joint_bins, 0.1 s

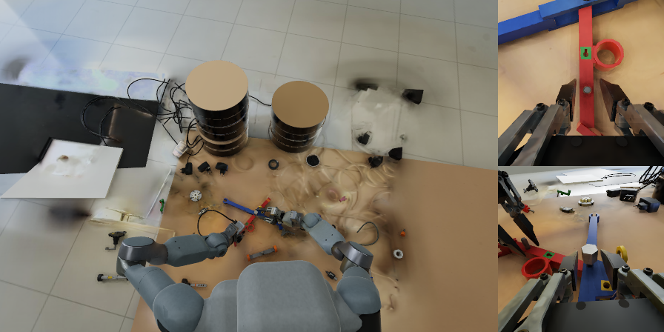R joints -39 69 -34 36 30 36 -39, 432 -1 51, 30 89 -35, 95 -32 1, 31. L joints 21 -49 78 -88 -67 11 -21, 350 81 32, 36 -36 -86, -71 -71 0, 30. Camera 66 52 1517, 40 -2 -92, -5 -100 0

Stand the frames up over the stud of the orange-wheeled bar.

128 128 128 128 128 128 128 78 129 126 128 131 128 127 129 76
